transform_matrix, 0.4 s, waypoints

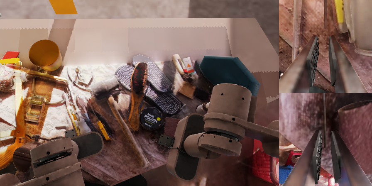R 319 -248 19, 0 0 -100, 93 -37 0, 10. L 318 41 14, -2 10 -99, 26 -96 -10, 12. Camera 322 -100 651, 26 -8 -96, -6 -100 7
right matrix: 0.374 0.927 0.002 0.319 0.927 -0.374 -0.003 -0.248 -0.002 0.003 -1.000 0.019; gripper: 0.010
left matrix: 0.964 0.263 -0.023 0.318 0.264 -0.959 0.100 0.041 0.004 -0.103 -0.995 0.014; gripper: 0.012

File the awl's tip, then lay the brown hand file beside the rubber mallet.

right matrix: 0.374 0.928 0.002 0.319 0.928 -0.374 -0.003 -0.248 -0.002 0.002 -1.000 0.012; gripper: 0.009
left gripper: 0.011
